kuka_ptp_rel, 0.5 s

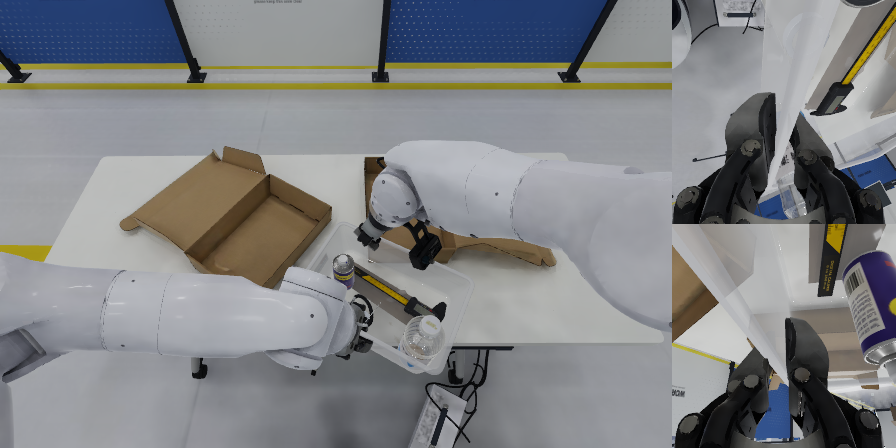R joints 29 -92 -60 -65 -134 10 -39, 543 -32 166, 20 17 -96, -76 65 -4, 8. L joints -5 -61 14 -115 -146 16 56, 346 -9 164, 23 -30 -93, 89 -32 32, 8. Camera 148 23 780, 58 2 -82, 1 -100 -1

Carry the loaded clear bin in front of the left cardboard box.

R: PTP_REL {A1 3.05, A2 6.43, A3 3.99, A4 -11.76, A5 8.25, A6 -18.49, A7 2.42}
R: GRIP(0.0)
L: PTP_REL {A1 -0.08, A2 10.23, A3 0.23, A4 -1.26, A5 15.16, A6 22.11, A7 -17.13}
L: GRIP(0.0)
